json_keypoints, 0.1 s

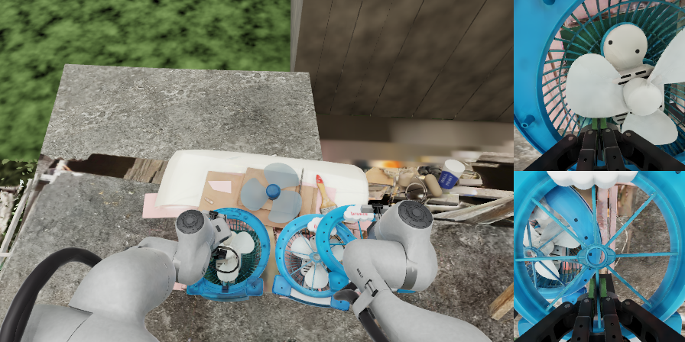R 347 -274 242, 0 0 -100, 4 -100 0, 4. L 359 210 108, 1 -1 -100, -16 -99 1, 0. Camera 76 32 1209, 49 3 -87, 6 -100 0
{"right": {"points": [347.1, -274.1, 362.2, 346.5, -261.5, 242.2, 347.5, -286.0, 242.2]}, "left": {"points": [357.3, 210.7, 228.2, 356.9, 199.7, 108.3, 360.1, 219.5, 108.2]}}

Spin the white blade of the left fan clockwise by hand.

{"right": {"points": [347.0, -274.1, 362.1, 346.5, -263.6, 242.1, 347.4, -283.9, 242.1]}, "left": {"points": [394.0, 212.7, 227.3, 391.7, 201.7, 107.4, 395.3, 221.6, 107.2]}}
